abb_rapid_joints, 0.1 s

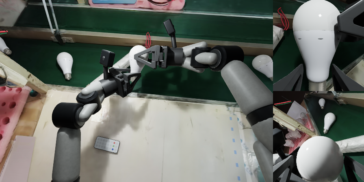R joints -38 19 -29 -60 52 40 -60, 564 -4 156, 12 97 -20, 61 -23 -76, 78. L joints 15 -1 -5 -123 3 51 -38, 520 19 116, 64 -70 -31, -56 -70 44, 44. Camera 265 -15 564, 39 4 -92, 6 -100 -2
T_ROB_R: MoveAbsJ [-37.7,18.7,-28.8,-59.6,52.1,40.0,-60.1], vmax, fine, tool0;
T_ROB_R: g_MoveTo 78.3;
T_ROB_L: MoveAbsJ [15.5,-0.8,-5.4,-123.2,2.8,51.0,-38.1], vmax, fine, tool0;
T_ROB_L: g_MoveTo 43.9;

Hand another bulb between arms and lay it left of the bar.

T_ROB_R: g_MoveTo 82.7;
T_ROB_L: g_MoveTo 0.0;
